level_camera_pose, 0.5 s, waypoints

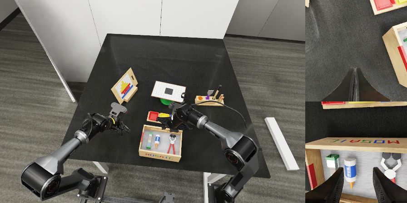R 95 851 417, -26 96 12, 94 28 -17, 39. L -150 809 413, 22 88 41, 89 0 -46, 0. Camera 999, 2 82 57, 100 -2 0
R524713354474596512594528483039 L463702353522588541589500454000

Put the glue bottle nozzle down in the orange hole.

R512721347485598490598514486040
